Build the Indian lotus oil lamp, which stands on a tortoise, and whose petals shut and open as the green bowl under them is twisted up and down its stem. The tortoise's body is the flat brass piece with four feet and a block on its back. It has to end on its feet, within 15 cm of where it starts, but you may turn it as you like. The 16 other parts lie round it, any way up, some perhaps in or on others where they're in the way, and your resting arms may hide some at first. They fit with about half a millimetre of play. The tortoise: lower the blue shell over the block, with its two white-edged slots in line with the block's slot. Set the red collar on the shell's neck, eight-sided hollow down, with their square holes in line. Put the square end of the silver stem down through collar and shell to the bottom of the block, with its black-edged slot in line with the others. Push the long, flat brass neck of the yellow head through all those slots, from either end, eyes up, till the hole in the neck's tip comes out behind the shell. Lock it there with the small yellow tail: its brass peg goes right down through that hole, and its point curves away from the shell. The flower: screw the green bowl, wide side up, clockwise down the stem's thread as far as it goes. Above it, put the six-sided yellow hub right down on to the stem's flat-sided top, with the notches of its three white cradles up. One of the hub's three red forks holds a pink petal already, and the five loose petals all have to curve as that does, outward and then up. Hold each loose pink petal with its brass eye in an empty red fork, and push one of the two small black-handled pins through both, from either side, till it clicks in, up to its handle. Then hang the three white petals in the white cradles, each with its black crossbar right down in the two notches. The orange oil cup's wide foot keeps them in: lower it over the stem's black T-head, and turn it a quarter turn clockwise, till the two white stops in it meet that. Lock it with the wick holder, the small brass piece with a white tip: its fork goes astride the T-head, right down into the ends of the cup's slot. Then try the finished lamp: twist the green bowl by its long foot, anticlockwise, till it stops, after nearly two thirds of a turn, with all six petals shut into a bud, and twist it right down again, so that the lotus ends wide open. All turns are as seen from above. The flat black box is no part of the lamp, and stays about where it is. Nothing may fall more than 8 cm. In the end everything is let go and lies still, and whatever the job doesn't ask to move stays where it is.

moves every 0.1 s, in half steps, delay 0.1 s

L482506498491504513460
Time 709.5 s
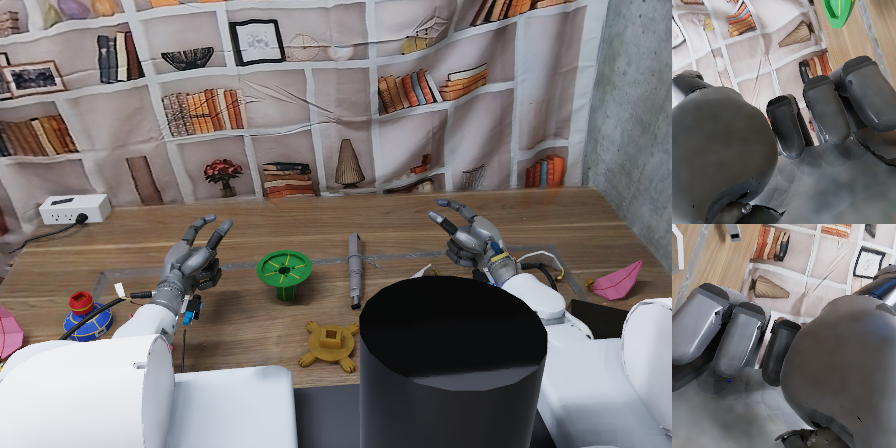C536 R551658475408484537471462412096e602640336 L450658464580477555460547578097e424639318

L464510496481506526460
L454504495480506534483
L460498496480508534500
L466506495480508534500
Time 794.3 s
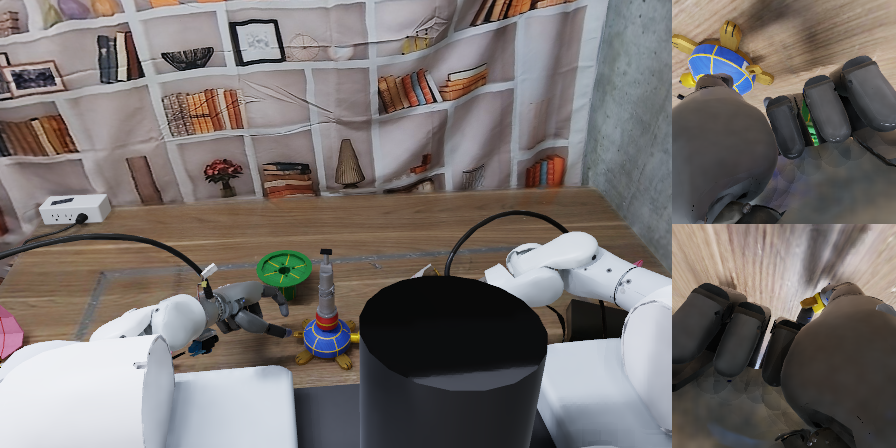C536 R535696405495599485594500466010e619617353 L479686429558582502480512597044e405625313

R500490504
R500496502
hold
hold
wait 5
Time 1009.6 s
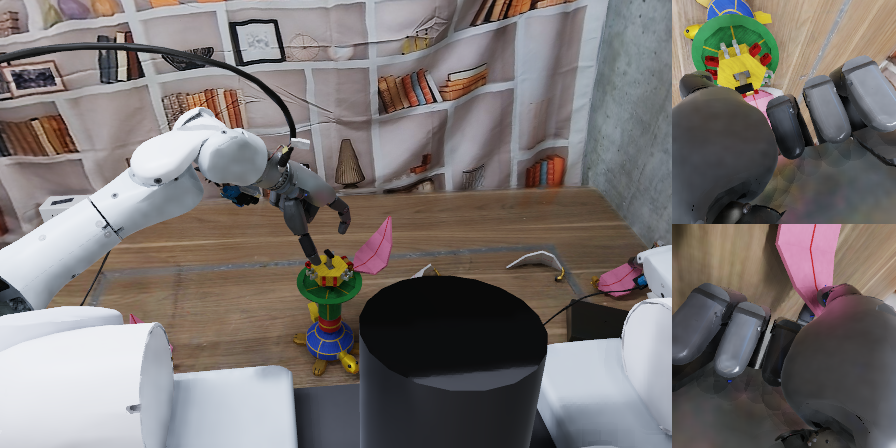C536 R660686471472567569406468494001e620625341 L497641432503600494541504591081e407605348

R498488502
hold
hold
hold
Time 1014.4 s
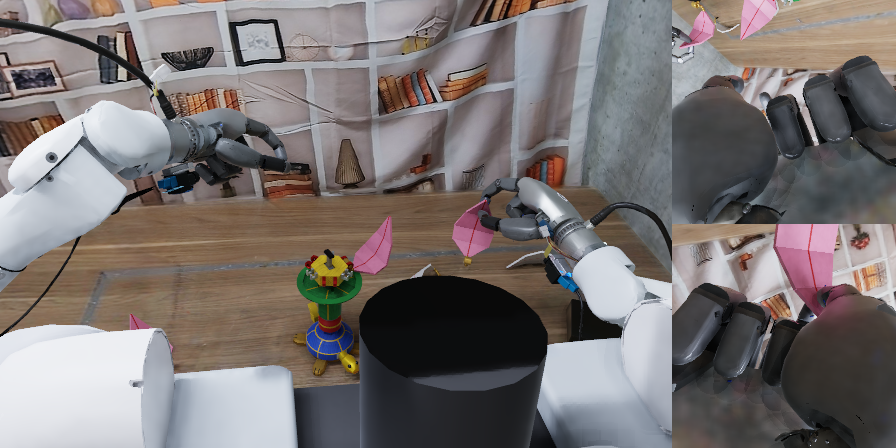C536 R561631442432555548464532412001e638607309 L484599426572569513470513595024e396604326

R453476487507486495500e499504508
R447474485507484491500e499504512
R436464481509482491500
R455474487507488493500
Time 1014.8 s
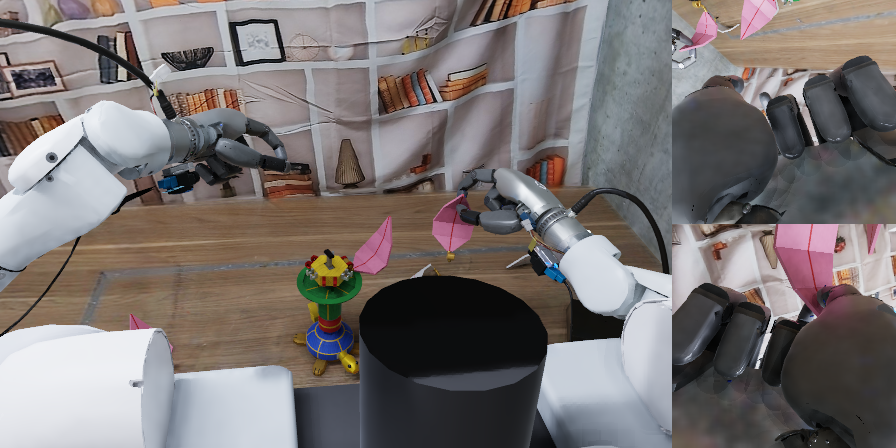C536 R551626439430557543476538411001e638606312 L484599426572569513470513595024e396604326

R455476487507488493500
R445474484507484491500e496508518
R434464479509482489500e494514521 Le495490493
R457474488507488495500 Le493488493
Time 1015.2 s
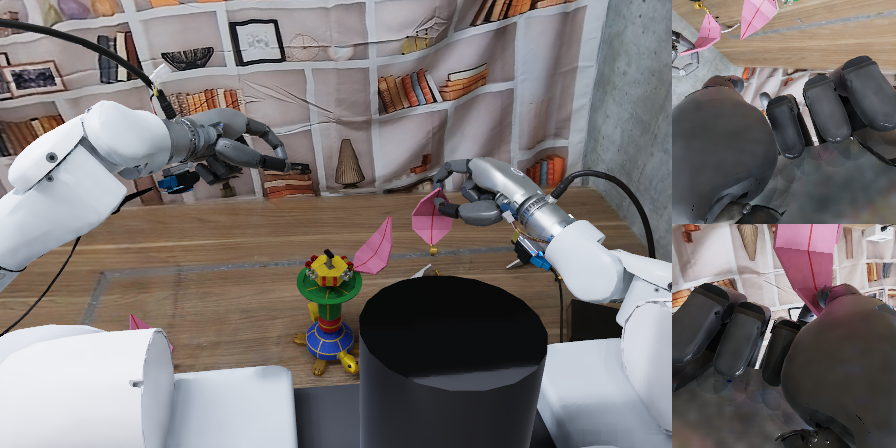C536 R541620436430560539488544411001e638605316 L484599426572568513470513595024e396604326

R455474487507488495500
R445472484509484491500
R436464479511482489500e491512531
R457476486507488493500e488524517
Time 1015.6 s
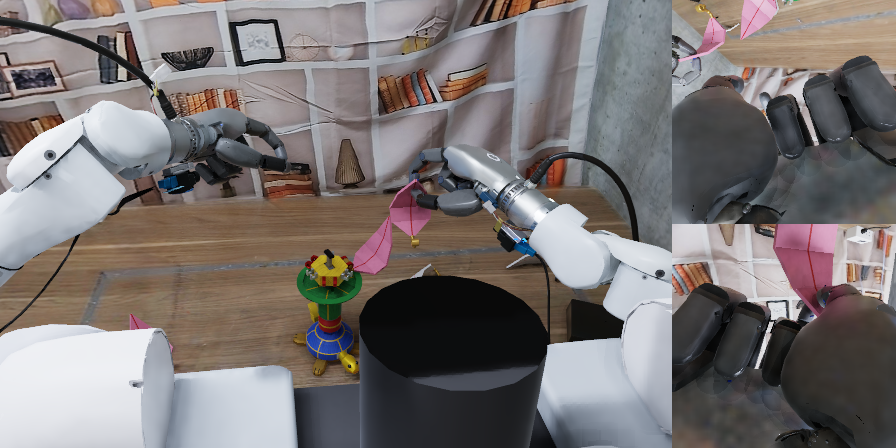C536 R531615433430562535500549413001e638605321 L484599425572569513470513595024e395603326

R455474487507488495500
R445468486509486491500
R434462481509484489500
R453474485507488493500e487518529
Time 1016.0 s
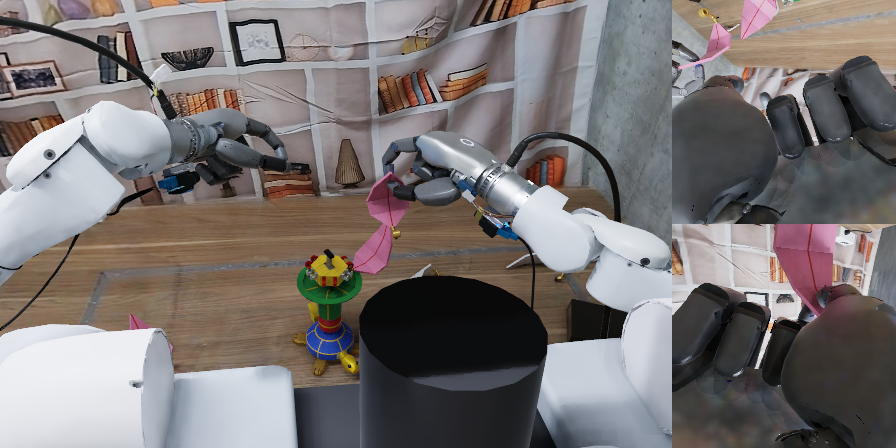C536 R520609430431565532511553416001e636607327 L484599425572569513471513595024e395602326

R453474485507488493500e483522528 Le495488493
R445470482509486491500 Le493488493
R438462482511484491500
R453474485507488495500
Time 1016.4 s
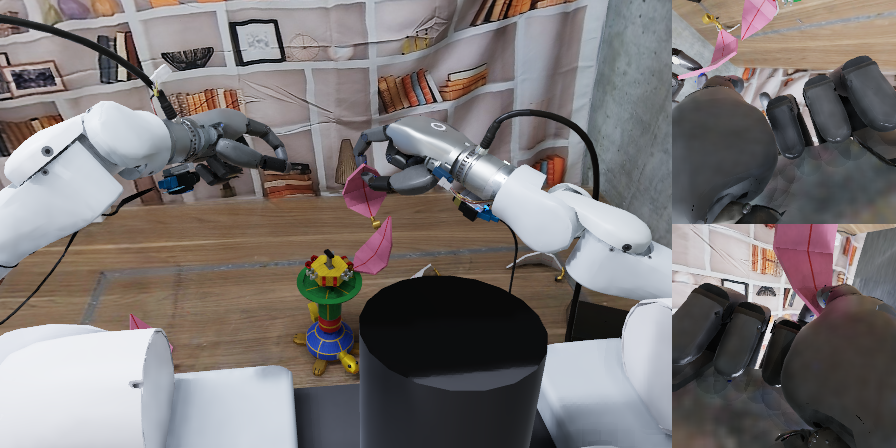C536 R510604427433568530522557421001e633610334 L484599425572569513470513595024e394601325

R461478488507490495500
R465480488507492495500
R467480489505492494500
R473486491502492496500
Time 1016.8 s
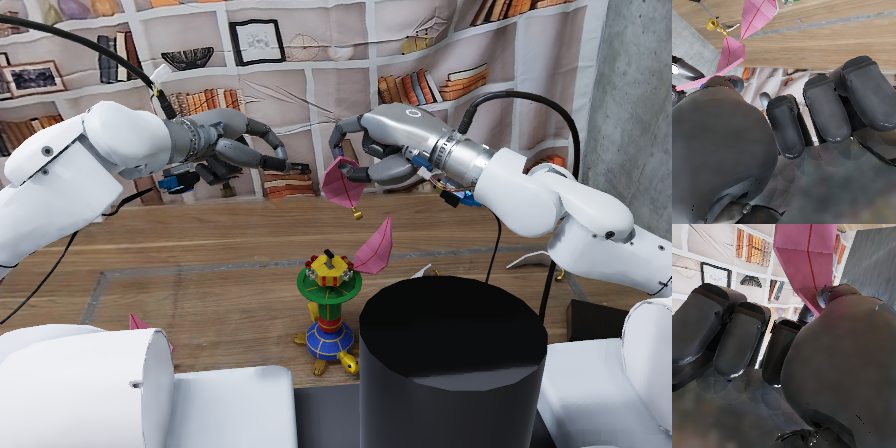C536 R503599425434569528529559425001e630611341 L484599425572569513470513595024e394601325

R478486496504494496500
R484490496
R486492499502498498500 Le495490493
R484492496502496498500 Le495490493
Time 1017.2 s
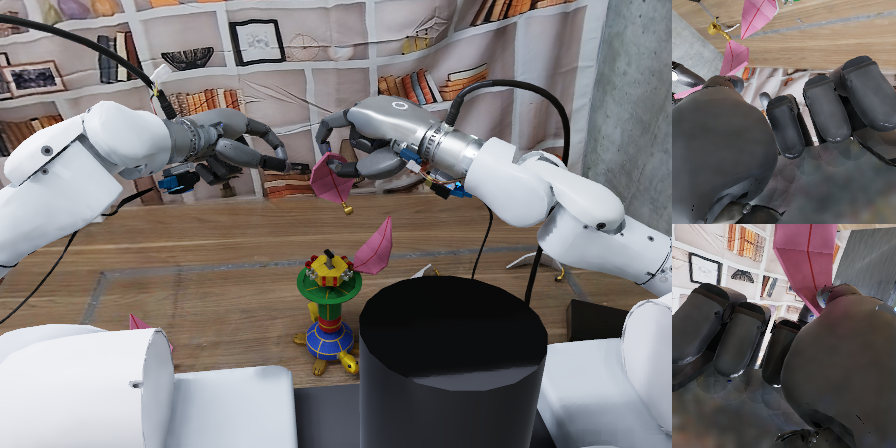C536 R499597424434570528533560427001e628611345 L484599425572568513471513595024e394601325

R484492496502496498500
R486494497502496496500
R492496499
R498498502
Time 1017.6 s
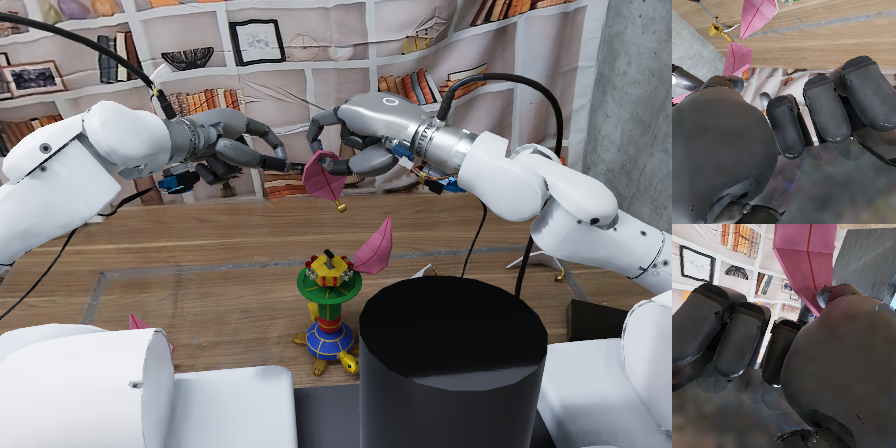C536 R496595422435571527536560429001e627611348 L484599426572569513470513595024e394600325

hold
hold
hold
L516518506504498496500
